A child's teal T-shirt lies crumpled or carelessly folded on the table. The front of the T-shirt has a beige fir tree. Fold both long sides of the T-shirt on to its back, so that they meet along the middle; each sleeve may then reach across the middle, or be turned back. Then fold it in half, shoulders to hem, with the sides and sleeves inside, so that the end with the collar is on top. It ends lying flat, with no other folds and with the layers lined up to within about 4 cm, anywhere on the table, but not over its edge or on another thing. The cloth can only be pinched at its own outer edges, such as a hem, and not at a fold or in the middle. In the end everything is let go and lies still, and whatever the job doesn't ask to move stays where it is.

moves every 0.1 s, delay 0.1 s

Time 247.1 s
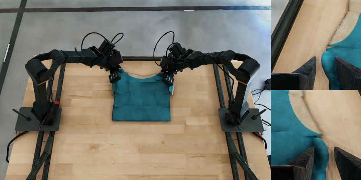C565 R543761398446584513527503596027 L488757402557580517527502404024

L496508495498501503500
L496508496498501502500
L496509495498500502500
L496509495498500503500
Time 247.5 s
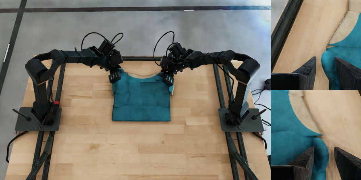C565 R543761398446584513527503596027 L488757402557580517526502404024

L496509495498500503500
L496508496498500502500
L496508495498501502500
L496508495498500502500
L496508495498500502500
L496509495498500503500
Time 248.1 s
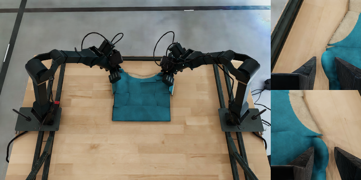C565 R543761398446584513528503596027 L488757402557580517527502404024

L497508495498501503500
L496508495498501502500
L496509495498500502500
L496509495498500503500
